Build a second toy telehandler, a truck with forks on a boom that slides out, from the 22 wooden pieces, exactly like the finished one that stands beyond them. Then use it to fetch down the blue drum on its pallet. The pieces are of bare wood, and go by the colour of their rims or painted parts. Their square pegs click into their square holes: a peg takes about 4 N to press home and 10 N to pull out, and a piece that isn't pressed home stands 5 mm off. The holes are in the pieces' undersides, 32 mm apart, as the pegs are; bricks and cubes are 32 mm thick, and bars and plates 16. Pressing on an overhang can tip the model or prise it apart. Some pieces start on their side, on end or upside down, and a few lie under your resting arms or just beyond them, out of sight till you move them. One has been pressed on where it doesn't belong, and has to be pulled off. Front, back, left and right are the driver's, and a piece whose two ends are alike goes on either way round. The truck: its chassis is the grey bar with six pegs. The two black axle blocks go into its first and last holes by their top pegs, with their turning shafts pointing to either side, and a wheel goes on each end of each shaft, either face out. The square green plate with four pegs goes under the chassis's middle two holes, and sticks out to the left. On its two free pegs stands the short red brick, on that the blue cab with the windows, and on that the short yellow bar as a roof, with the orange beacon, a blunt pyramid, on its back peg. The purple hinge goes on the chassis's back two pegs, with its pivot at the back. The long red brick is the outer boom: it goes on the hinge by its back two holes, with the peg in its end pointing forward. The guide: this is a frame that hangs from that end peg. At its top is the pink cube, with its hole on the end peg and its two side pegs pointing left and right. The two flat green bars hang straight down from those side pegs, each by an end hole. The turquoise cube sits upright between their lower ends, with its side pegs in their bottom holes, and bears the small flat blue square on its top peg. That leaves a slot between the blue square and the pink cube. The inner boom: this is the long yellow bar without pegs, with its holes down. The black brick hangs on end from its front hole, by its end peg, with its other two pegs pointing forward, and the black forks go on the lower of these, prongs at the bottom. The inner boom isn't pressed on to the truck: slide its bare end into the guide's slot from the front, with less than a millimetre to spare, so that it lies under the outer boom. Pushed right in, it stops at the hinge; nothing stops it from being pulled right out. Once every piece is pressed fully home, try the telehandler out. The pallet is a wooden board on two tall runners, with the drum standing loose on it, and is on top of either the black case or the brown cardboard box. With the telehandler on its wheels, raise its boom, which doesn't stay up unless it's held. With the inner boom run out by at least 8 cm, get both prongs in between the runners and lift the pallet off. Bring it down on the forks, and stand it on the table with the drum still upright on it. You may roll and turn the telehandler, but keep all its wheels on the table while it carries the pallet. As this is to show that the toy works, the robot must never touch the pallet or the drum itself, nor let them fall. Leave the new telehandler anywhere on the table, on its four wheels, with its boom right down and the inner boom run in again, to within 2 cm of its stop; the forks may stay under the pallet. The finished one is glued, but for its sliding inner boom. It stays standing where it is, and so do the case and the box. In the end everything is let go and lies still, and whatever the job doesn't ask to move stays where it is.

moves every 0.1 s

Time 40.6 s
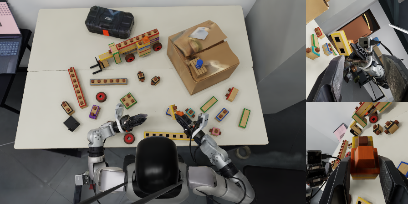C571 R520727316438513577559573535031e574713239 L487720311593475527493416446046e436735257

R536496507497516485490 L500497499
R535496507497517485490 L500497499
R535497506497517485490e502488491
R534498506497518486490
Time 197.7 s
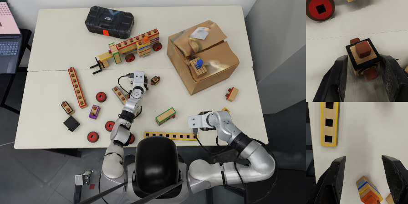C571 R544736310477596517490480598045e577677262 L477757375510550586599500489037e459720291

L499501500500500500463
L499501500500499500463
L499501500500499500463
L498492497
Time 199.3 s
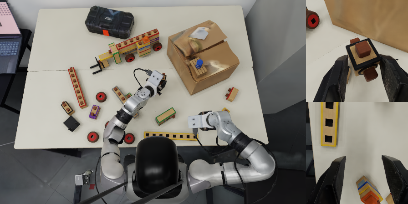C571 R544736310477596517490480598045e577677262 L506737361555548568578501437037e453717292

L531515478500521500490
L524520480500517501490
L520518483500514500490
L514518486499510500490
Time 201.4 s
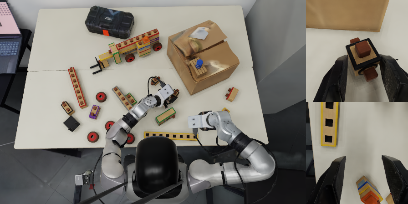C571 R544736310477596517490480598045e577677262 L520752348574550545551501414037e455720290

hold
hold
hold
L492489513501493500490
L484478525503486499490
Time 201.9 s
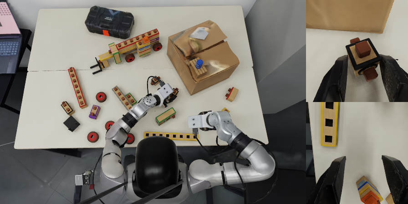C571 R544736310477596517490480598045e577677262 L518750351572549549555502417037e455720291

L476473532503480499490
L475472532502479497490
L473475529501479497490
L471477527501479498490
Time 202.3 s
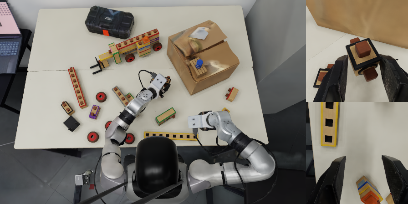C571 R544736310477596517490480598045e577677262 L508742362558546567575503434037e454718292

L479484518501486499490
L478487517500486499490
L473489518500483499490
L466494520499479499490
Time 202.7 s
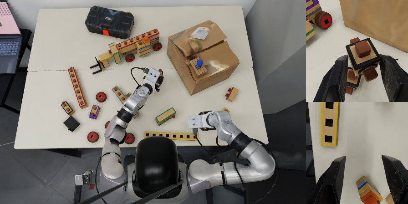C571 R544736310477596517490480598045e577677262 L499738369543545578587503450037e454717292

L463500519498478499490
L463509515497479499490
L468515511497482499490
L476515507498486499490
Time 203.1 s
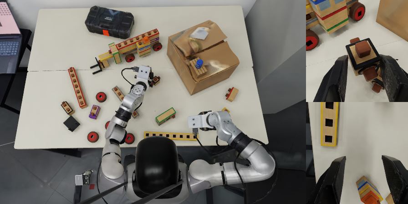C571 R544736310477596517490480598045e577677262 L487740373525547585596501471037e454717292

L483516504498490500490
L487515503498492500490
L490515502499494500490
L491513502499495501490
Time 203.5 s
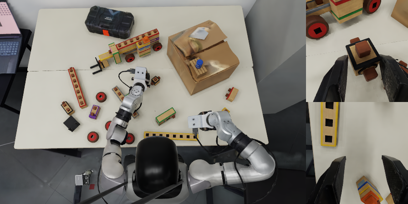C571 R544736310477596517490480598045e577677262 L481746374516549586598499482037e455719291

L492510501500496502490
L494508501499497502490
L496507501500497501490
L496507501
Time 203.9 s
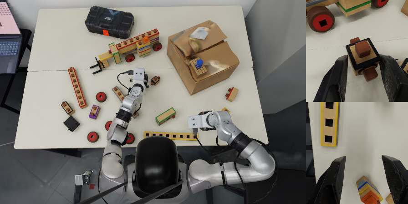C571 R544736310477596517490480598045e577677262 L479749375512550586599499487037e456719291

L497506501500497501490
L497506500
L498504500
hold
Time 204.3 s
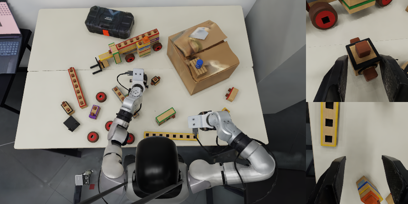C571 R544736310477596517490480598045e577677262 L478751375510550586599498489037e456720291

hold
hold
hold
L501503500
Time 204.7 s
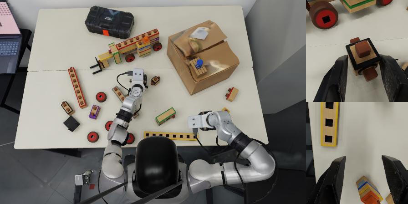C571 R544736310477596517490480598045e577677262 L477751375509550586599499490037e456720291

L501506500
L501507501
L501508500
L501509500
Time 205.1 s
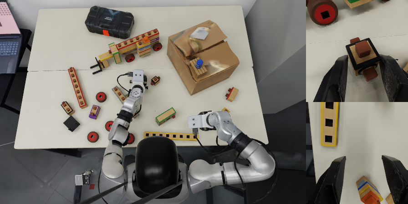C571 R544736310477596517490480598045e577677262 L477754375509550586599500490037e457720291

L501507500
L501509500
L501507500
L501506500
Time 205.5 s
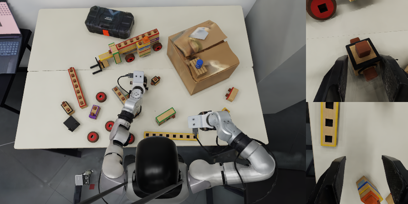C571 R544736310477596517490480598045e577677262 L477757375509550586599499490037e458720291

hold
hold
L502499500
L502499500
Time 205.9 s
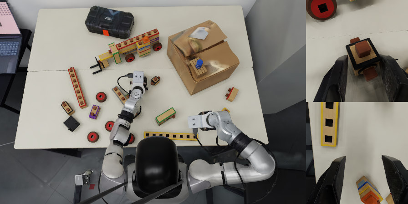C571 R544736310477596517490480598045e577677262 L477757375509550586599500490037e458720291

L502499500
L502499500
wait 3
L501499500500500500516
L500499500500500500516
